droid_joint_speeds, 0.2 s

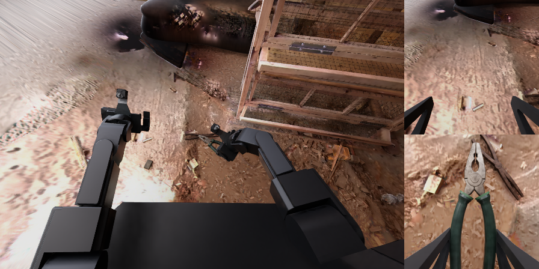R joints -18 3 15 -57 9 44 41, 535 -60 102, 23 37 -90, 84 -54 0, 54. L joints 5 -9 0 86 1 -1 -35, 601 274 250, 83 8 -56, -1 -99 -15, 99. Torso joints 320. Base. Camera 219 24 769, 50 0 -87, 1 -100 1

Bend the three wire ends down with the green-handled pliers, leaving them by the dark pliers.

[-0.16, -0.12, 0.14, 0.46, 0.27, -0.28, -0.42, 0.87, 0.00, 0.00, 0.00, 0.00, 0.00, 0.00, 0.00, 0.01, 0.000, 0.000, 0.000, 0.00]
